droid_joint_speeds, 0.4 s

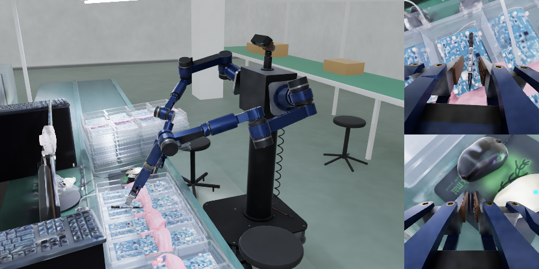R joints -9 87 -43 82 37 22, 607 16 25, 44 33 -83, 61 -79 0, 10. L joints 12 62 -25 61 -47 -159, 774 351 91, 45 -19 -87, -38 -92 0, 26. Camera 932 1681 859, -32 -88 -34, -94 34 0

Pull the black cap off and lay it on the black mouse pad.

[-0.01, 0.02, 0.02, 0.00, -0.01, 0.00, 1.00, 0.00, 0.00, 0.00, 0.00, 0.00, 0.00, 0.63]
